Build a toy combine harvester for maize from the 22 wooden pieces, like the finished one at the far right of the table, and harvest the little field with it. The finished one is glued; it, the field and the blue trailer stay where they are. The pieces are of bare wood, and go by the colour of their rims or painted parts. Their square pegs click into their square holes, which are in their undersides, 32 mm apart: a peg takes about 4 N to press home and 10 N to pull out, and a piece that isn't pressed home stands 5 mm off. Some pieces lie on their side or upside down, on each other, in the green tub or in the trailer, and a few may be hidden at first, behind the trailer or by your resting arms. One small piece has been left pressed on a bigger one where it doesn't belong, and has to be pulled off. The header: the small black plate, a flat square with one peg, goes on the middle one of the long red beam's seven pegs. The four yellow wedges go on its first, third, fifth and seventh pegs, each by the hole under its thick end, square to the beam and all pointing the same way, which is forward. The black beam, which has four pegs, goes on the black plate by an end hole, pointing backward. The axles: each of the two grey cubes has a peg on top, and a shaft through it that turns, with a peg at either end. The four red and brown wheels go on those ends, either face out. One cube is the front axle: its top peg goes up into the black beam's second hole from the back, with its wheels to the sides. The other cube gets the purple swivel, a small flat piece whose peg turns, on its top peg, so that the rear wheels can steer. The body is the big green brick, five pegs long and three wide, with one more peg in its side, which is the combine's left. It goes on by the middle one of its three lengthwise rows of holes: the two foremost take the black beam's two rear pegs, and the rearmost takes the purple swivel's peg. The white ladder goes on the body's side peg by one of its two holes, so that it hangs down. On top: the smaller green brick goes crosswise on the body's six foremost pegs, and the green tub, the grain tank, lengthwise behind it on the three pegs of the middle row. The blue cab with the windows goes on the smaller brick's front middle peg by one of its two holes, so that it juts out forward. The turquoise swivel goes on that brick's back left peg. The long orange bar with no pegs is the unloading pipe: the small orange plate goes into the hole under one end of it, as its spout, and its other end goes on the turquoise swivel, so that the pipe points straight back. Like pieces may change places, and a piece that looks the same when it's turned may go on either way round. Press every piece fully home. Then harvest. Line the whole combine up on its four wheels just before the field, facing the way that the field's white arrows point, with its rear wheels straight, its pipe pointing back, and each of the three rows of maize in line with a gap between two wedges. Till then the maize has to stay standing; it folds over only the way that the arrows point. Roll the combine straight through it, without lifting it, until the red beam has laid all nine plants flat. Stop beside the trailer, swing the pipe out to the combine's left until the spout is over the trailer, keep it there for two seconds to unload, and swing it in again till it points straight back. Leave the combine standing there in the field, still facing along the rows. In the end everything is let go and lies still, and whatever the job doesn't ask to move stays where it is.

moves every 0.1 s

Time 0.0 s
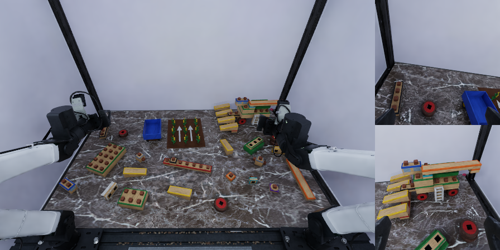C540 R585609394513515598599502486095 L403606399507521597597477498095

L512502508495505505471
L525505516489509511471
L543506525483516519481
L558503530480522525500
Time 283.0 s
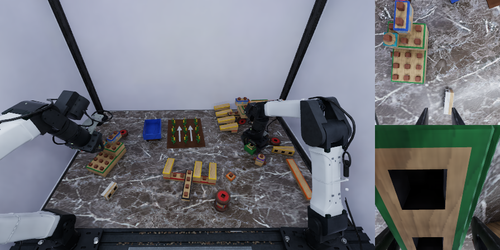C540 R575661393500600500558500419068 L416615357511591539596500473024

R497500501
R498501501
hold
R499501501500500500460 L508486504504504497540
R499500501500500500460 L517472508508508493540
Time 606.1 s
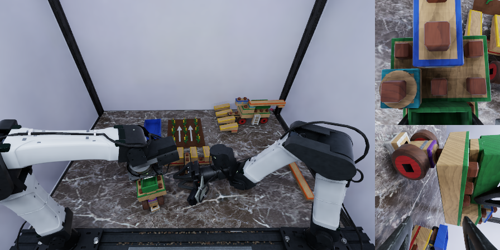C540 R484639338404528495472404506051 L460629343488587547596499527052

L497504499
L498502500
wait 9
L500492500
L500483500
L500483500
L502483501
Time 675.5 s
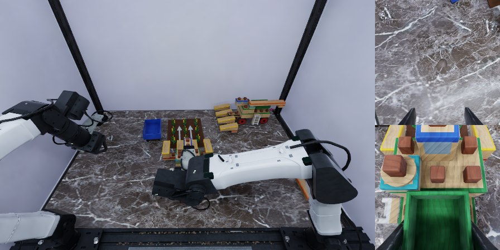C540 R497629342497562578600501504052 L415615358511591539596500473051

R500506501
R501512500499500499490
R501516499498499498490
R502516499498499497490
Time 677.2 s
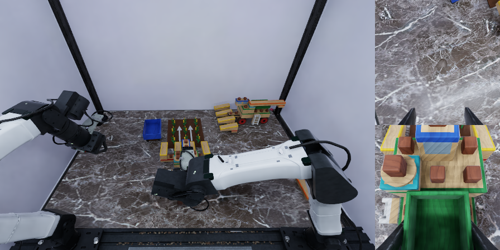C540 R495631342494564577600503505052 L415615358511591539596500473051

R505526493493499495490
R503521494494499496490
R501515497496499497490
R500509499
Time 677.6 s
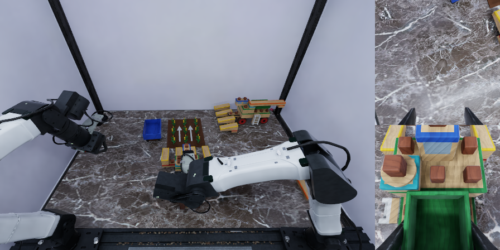C540 R496635340495567574600501506052 L415615358511591539596500473051

R500509499
R500509499
R500508499499500498540
R500508499498500499540
R501508498498500499536
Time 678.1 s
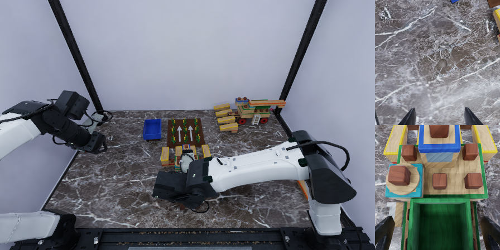C540 R495634341494565575600502506088 L415615358511591539596500473051

R504510496496500497500
R505511496496500496500
R505510496496500496500
R505508496496500496500
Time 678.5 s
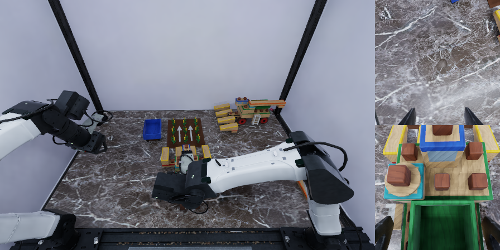C540 R495635341494565576600502506090 L415615358511591539596500473051

R505505496496500498500
R503503497497500499500
R503489483
R503475470
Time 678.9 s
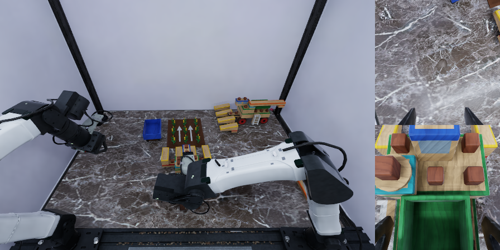C540 R497636340497568574600499505090 L415615358511591539596500473051

R504453465498500499500
R503435464498501500500
R512429495495504497500
R524434525493506493500
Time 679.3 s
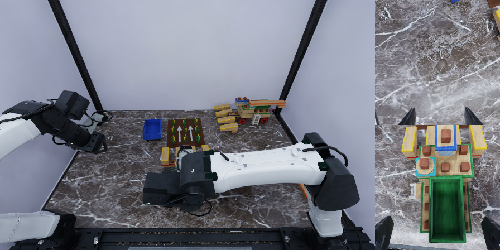C540 R494620331493569572600504505090 L415615358511591539596500473051

R537449548491506488500
R545460560490506484500
R551477559488502482500
R552488555486499482500
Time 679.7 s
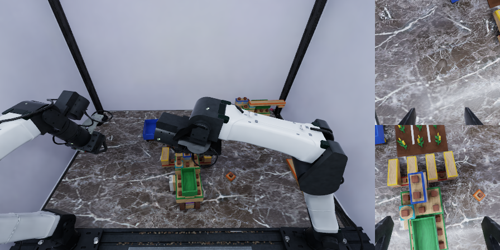C540 R507603353508576565600498491090 L415615358511591539596500473051

R557500551484497483500
R557500550483497487500
R558497547484496491500
R560494544484495494500
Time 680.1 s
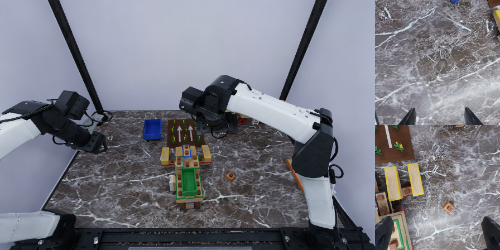C540 R527606372523584550597481486090 L415615358511591539596500473051

R562490539485494497500
R564487535486493500500
R566484530488492502500
R567483526489492504500
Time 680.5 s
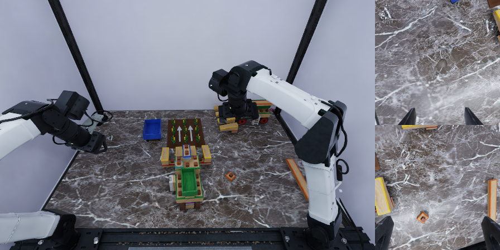C540 R550607386526590535596477486090 L415615358511591539596500473051

R569484521490491505500
R569487517491490505500
R570487512492490506500
R570487508494489507500
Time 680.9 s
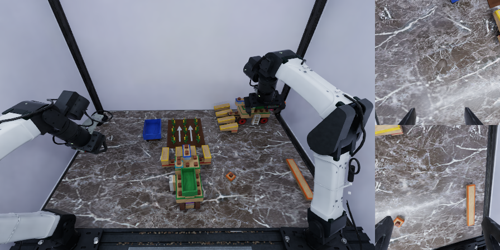C540 R576605393523594525597480487090 L415615358511591539596500473051

R570494502494489507500
R569500498494489507500
R556522493493488507500
R544539492493488508500
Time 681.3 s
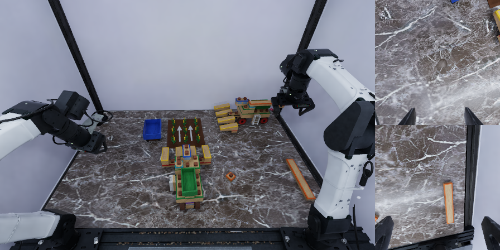C540 R599607391518597516598484488090 L415615358511591539596500473051

R530556487493488508500
R523560488496489508500
R518559485499491508500
R518557482501493508500
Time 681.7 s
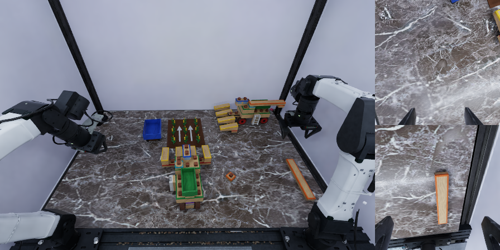C540 R610629381509600497599490494090 L415615358511591539596500473051

R514549481503494507500
R511543482504494507500
R505532494506494505500
R501525504508494503500
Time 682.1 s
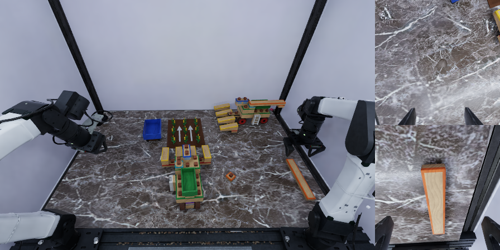C540 R615646370503600491600496494090 L415615358511591539596500473051

R498512511509494502500
R497505512508495501500
R497499510507496501500
R497498508506496501500
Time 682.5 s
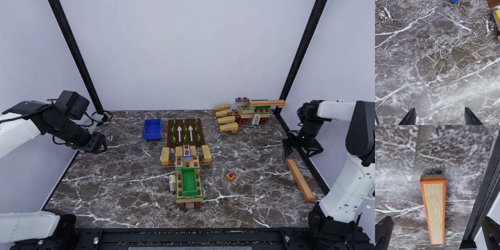C540 R616650372503600495600497495090 L415615358511591539596500473051

R497498505505496501500
R497498504504496501500
R497497503503497501500
R498496503503498501500
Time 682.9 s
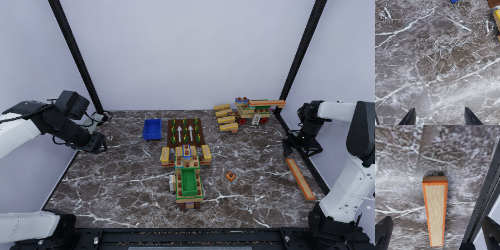C540 R615649372502600497600498498090 L415615358511591539596500473051

R498498502
hold
hold
hold
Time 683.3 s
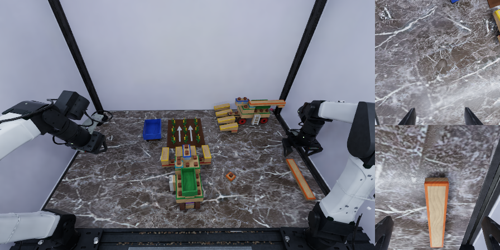C540 R615649373502600499600498499090 L415615358511591539596500473051

hold
R500513499499500500475
R499524499499500500475
R499533500499500500484
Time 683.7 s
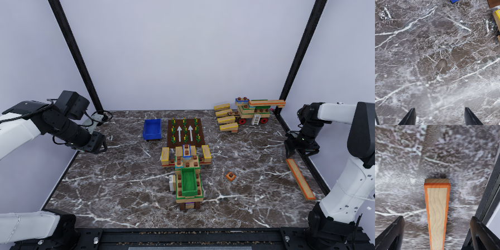C540 R615652371501600498600498499066 L415615358511591539596500473051

R500537503
R502533505
R502528505
R502517505
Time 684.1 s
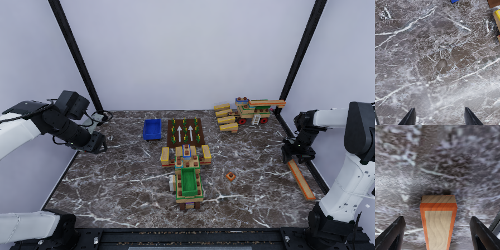C540 R615660371501600498600499499066 L415615358511591539596500473051

R502510505
R501507503
R500507501
R500507500
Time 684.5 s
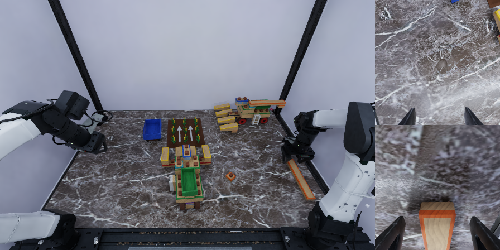C540 R615661373502600500600498499066 L415615358511591539596500473051

R500507499
R500506499
R500503500
hold
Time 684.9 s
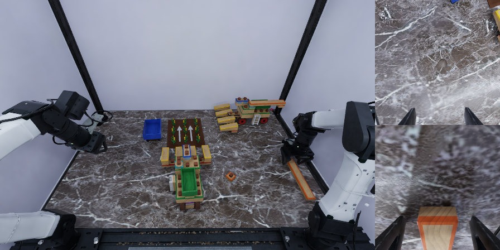C540 R615662372501600498600499499066 L415615358511591539596500473051

hold
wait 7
R501500501500500500460
R501500501500500500460
R501500501500500500460
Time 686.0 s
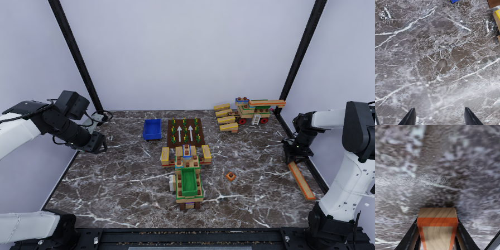C540 R614662372500600498600500499031 L415615358511591539596500473051

R501500501500500499469
R501500501500500499470
R501500501500500499470
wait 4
R499486501500498500490
R496472502500496500490
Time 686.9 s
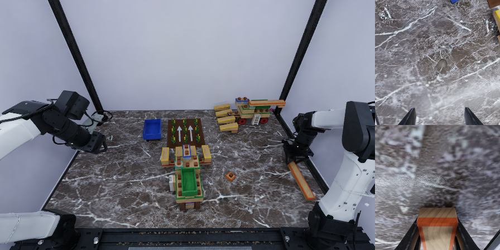C540 R615662373501600498600499499031 L415615358511591539596500473051

R481470505501482499490
R466472505500470500490
R452478501499460500490
R450480500500456500490
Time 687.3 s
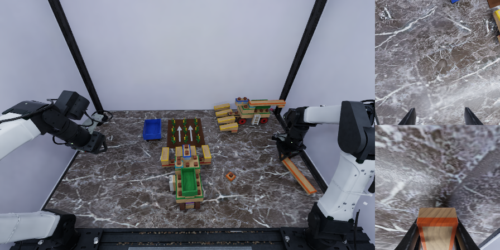C540 R605658375502600498597499526031 L415615358511591539596500473051

R452481499501455500490
R454481498501455500490
R454480496501454500490
R453479495502454500490
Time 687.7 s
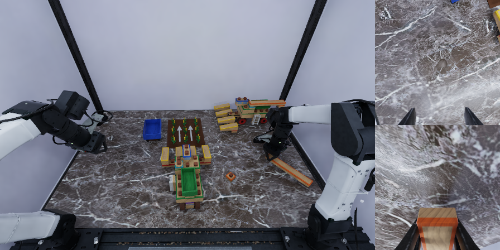C540 R590657375503600498576499566031 L415615358511591539596500473051

R453480492501454501490
R454480490501454501490
R455479488501454501490
R455480486501454501490
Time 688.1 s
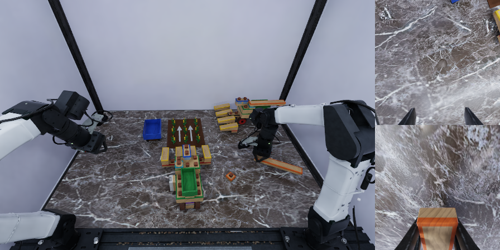C540 R575655373503600499539500592031 L415615358511591539596500473051

R455480482501453501490
R456480481501453501490
R458480478501454501490
R459479477501454501490
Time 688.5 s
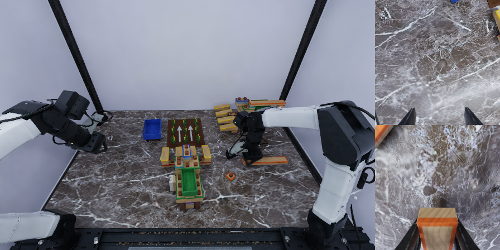C540 R560654368504600500493501600031 L415615358511591539596500473051

R461480476501455501490
R463480475501456501490
R469481476501462501490
R475481478501466501490
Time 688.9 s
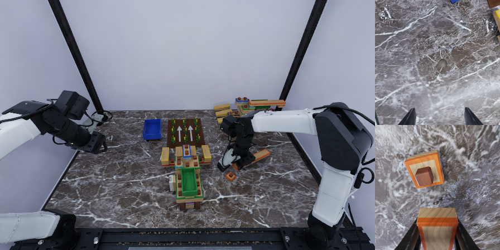C540 R548653361504600501453501588031 L415615358511591539596500473051

R483488484501475501490
R490494489501482502490
R493497492501490502490
R494500492501494502490
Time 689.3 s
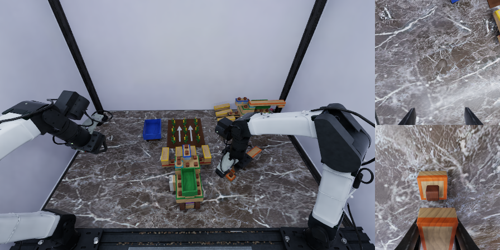C540 R544653359503600502439500579031 L415615358511591539596500473051

R495502490501497502490
R496503489
R498501491
R499498493
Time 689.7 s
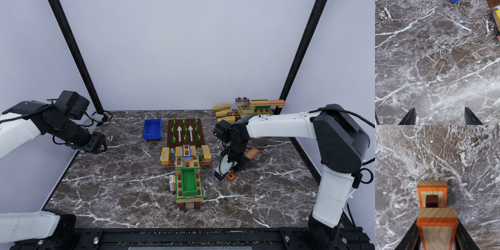C540 R543654358502600503437499578031 L415615358511591539596500473051

R500498494
R501498493
R502498493
R502498492
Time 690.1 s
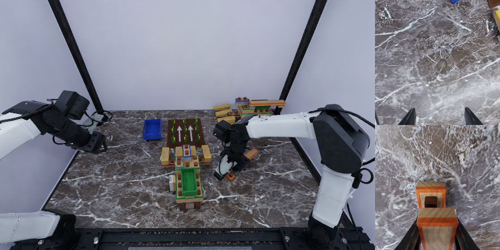C540 R543654358502600503437499578031 L415615358511591539596500473051

R502497493
R500495496
R499494498
R499496499
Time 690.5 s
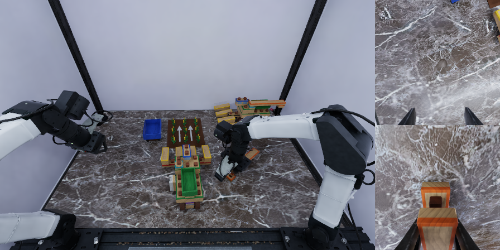C540 R543654356502600503437499577031 L415615358511591539596500473051

hold
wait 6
R501503498
R500506498499499499490
R499508497
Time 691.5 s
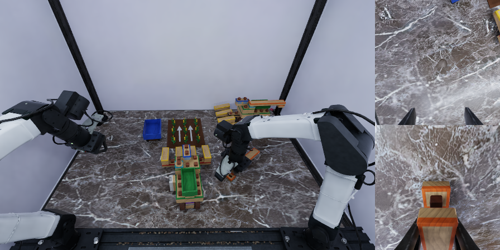C540 R543653356502600503437499578031 L415615358511591539596500473051

R499510497
R499510498
R499509500
R498507502
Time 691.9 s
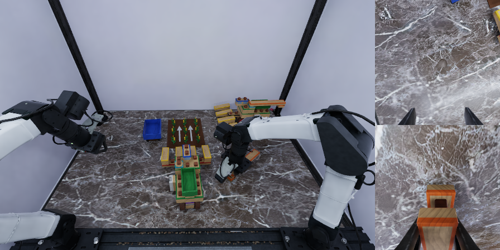C540 R543654355503600502437500577031 L415615358511591539596500473051

R498507502
R498507502
R498507502
R498506502
R499504501
